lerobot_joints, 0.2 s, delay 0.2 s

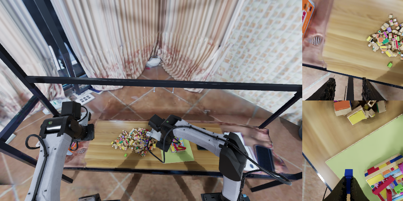R joints 47 112 92 -67 0 -11, 260 -31 106, 3 4 -100, 85 -53 1, 6. L joints 6 75 83 -76 0 -1, 275 340 250, 36 4 -93, 12 -99 0, 31. Camera -48 63 843, 67 -5 -74, -6 -100 1
{"right_j1.pos": 46.9, "right_j2.pos": 111.8, "right_j3.pos": 92.4, "right_j4.pos": -67.3, "right_j5.pos": 0.0, "right_j6.pos": -11.4, "right_grip.pos": 7, "left_j1.pos": 6.0, "left_j2.pos": 75.4, "left_j3.pos": 83.0, "left_j4.pos": -76.2, "left_j5.pos": 0.1, "left_j6.pos": -1.3, "left_grip.pos": 33}

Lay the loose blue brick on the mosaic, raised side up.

{"right_j1.pos": 36.3, "right_j2.pos": 106.3, "right_j3.pos": 85.5, "right_j4.pos": -68.8, "right_j5.pos": 0.5, "right_j6.pos": -46.1, "right_grip.pos": 3, "left_j1.pos": 6.0, "left_j2.pos": 75.4, "left_j3.pos": 83.0, "left_j4.pos": -76.2, "left_j5.pos": 0.1, "left_j6.pos": -1.3, "left_grip.pos": 32}
